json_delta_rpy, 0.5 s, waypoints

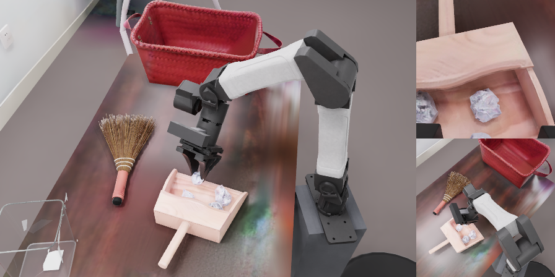R 311 -91 47, 39 54 -75, 77 -63 -6, 21. Camera 358 516 837, -8 -68 -73, -99 11 0

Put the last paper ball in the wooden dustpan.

{"arm": {"position": {"x": 14.1, "y": 0.5, "z": -14.0}, "rotation": {"roll": -0.9, "pitch": -1.2, "yaw": 1.3}, "grip": 0.12}}
